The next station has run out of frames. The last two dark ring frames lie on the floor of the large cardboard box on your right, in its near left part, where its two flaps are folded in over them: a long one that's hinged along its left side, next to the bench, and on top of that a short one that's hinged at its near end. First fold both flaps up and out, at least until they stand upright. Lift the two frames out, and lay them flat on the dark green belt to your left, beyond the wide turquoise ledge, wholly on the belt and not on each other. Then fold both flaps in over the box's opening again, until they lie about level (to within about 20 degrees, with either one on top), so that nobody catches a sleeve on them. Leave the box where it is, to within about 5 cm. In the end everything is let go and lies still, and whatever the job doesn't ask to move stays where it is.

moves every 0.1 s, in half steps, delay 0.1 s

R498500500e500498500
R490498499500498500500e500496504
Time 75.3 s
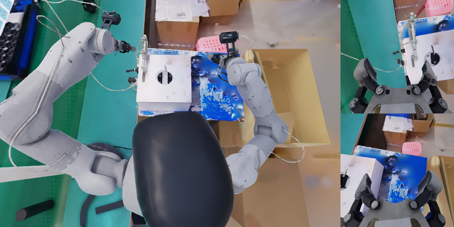C574 R563673376486555582599504514127e614681280 L443663379511582556598499483126e408597273

R480498498500494498500e499490506
R470496499500492496500e497484510
R462496499499490494500e497478514
R454494496499488494500e497472516
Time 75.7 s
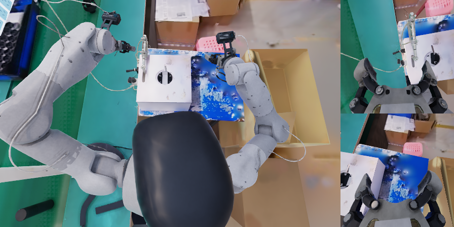C574 R558673376484556581598502518127e614678281 L443663379511582556598499483126e408597273

R450494496499486492500e497466516
R448496494499486492500e497462516
R448498494499486490500e495456516
R451500492497486488500e495452516
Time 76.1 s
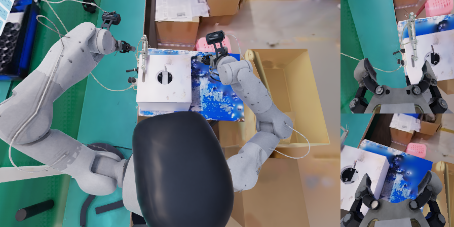C574 R548672375479558579596498528127e613671284 L443663379511582556598499483126e408597273

R455504490495486486500e495446514
R463506489495488484500e495440510
R473508490495492484500e496436506
R483508491496494482500e496432502
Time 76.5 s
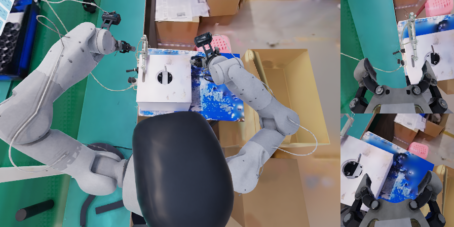C574 R540673372477563574593490537127e612660286 L443663379511582556598499483126e408597273

R497510494496496482500e494430496
R510510495496498482500e497428490
R526510496494504479500e495424484
R542508500494508479500e494422479
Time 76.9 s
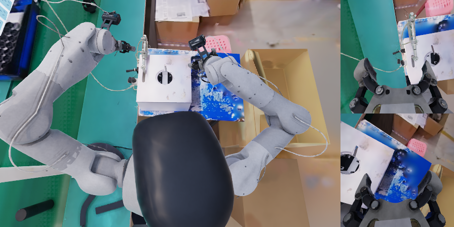C574 R539676370483569570590481540127e611646285 L443663379511582556598499483126e408597273

R558502501496512482500e496424472
R578498503498516482500e497426462
R592492502497520484500e498428456
R606484501497524486500e496430450
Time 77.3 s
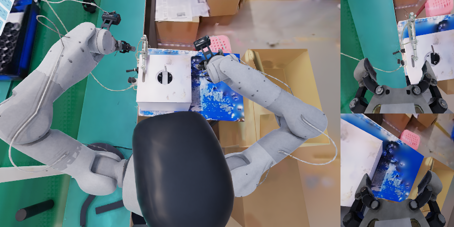C574 R551677370498573568590472533127e610631279 L443663379511582556598499483126e408597273

R617476498499528490500e497434444
R627468493501532492500e497438438
R636460485502534494500e498444434
R640456480504536496500e498450430
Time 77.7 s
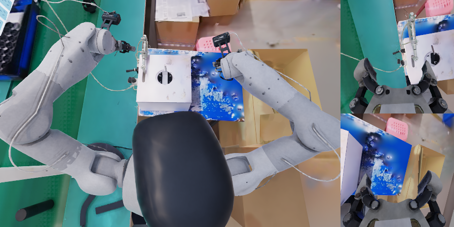C574 R578672367518574565594467512127e610618266 L443663379511582556598499483126e408597273

R643452472506538501500e498456426
R644450462508540503500e498462424
R642450454512540505500e499470422
R637450447511538507500e497476421
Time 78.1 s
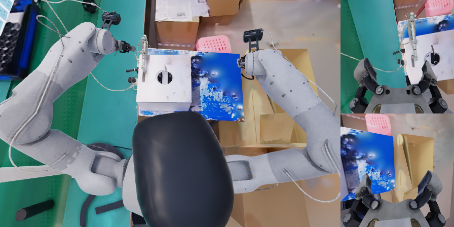C574 R605663360533572561594470484127e609610251 L443663379511582556598499483126e408597273

R631454441511538509500e496482423
R626458436513536511500e496488425
R618462432515534513500e496492427
R608468431515534513500e496498433
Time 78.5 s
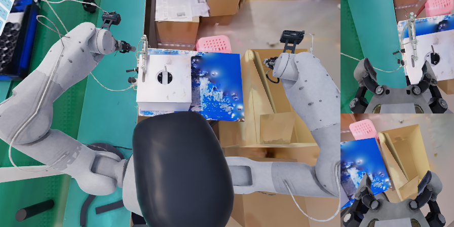C574 R626657349541571558590479462127e609607238 L443663379511582556598499483126e408597273

R596472432513532513500e497502440
R584480435513528513500e497504446
R573484440513524511500e496506450
R563488443511520511500e498506456
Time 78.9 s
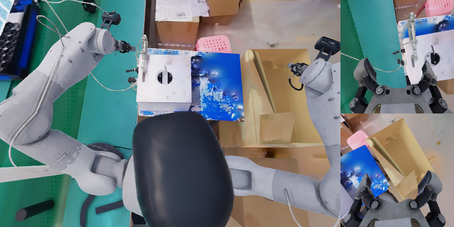C574 R644652336546570555582492443127e608607227 L443663379511582556598499483126e408597273

R552492452509518509500e497506464
R541494461507514507500e498506474
R528496472505510506500e498504480
R517496483504506504500e499502488
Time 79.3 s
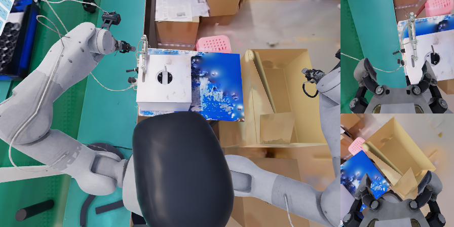C574 R653651328547570554575501434127e608609220 L443663379511582556598499483126e408597273

R509496493e498500496
hold
hold
hold
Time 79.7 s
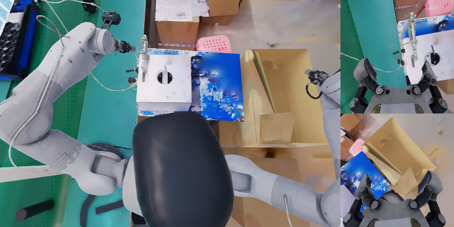C574 R655651326547570554574503432127e608609219 L443663379511582556598499483126e408597273

hold
R504506502498500500500e498496506
R511524507492496499500e496490520
R521550512484492499500e493484538
R533574515478490498500e491478557
R541592514472488500500e487476577
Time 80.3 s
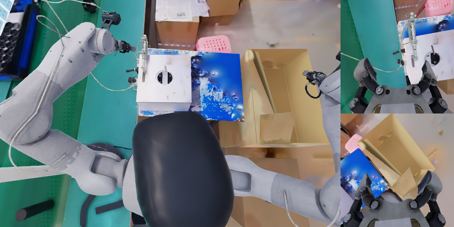C574 R657657328545573552577498436127e607606224 L443663379511582556598499483126e408597273

R547602508468486499500e484480593
R552606502466482497500e481486603
R550606496466480497500e479494611
R547600492466480495500e476506614
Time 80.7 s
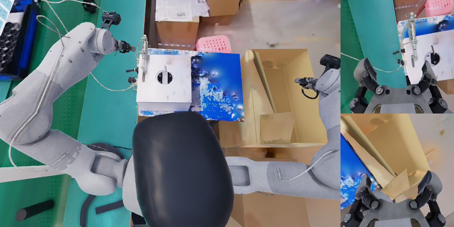C574 R666676331538583541585486449127e603603243 L443663379511582556598499483126e408597273

R543590490466478495500e476518614
R535580491468476497500e477528610
R527570492470476497500e477536600
R518560496472478498500e478538588
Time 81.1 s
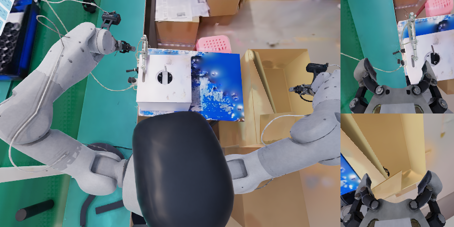C574 R673693330533590530592476469127e599606264 L443663379511582556598499483126e408597273

R512548497478482498500e482538571
R508536499484486497500e486530551
R504522496488490499500e491520531
R500510498494496499500e497510514
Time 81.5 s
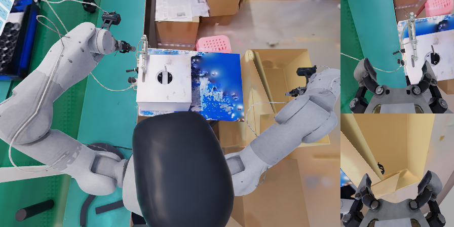C574 R674701330530593522595473485127e596613277 L443663379511582556598499483126e408597273

hold
hold
hold
hold
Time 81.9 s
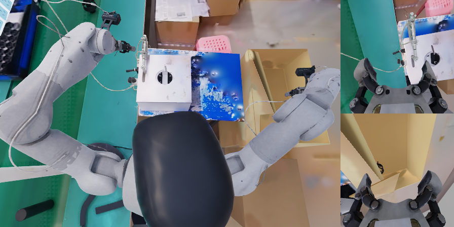C574 R675702330530593521595472486127e596615279 L443663379511582556598499483126e408597273

R499528494486494505460
R497554490471486508460
R499568490465484509460
R499566492465484509460
